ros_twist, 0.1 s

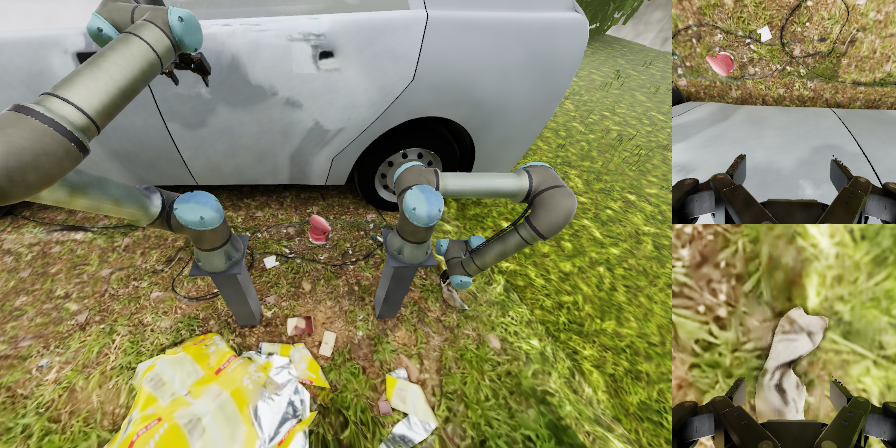R 98 -673 69, 0 0 -100, 10 -99 0, 88. L 377 376 900, 45 0 -89, 0 100 0, 88. Camera -562 -7 1248, 67 -7 -74, -7 -100 3

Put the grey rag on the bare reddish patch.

right_twist: {linear: {x: 0.001, y: 0.010, z: -0.046}, angular: {x: 0.00, y: -0.01, z: -0.09}}
right_gripper: {position: 0.088}
left_twist: {linear: {x: 0.000, y: 0.000, z: 0.000}, angular: {x: 0.00, y: 0.00, z: 0.00}}
left_gripper: {position: 0.088}
